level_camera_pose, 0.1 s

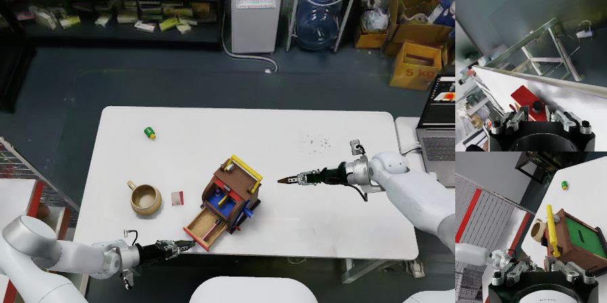R 142 1053 447, -92 40 6, 38 82 43, 24. L -150 1301 323, 85 43 30, -52 70 48, 27. Camera 1338, -2 89 46, 100 2 0
R536763362408540506538582543024 L463825331585543530448570548027

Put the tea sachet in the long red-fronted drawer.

R536763362408540506538582543025 L460824330585543530448571548027
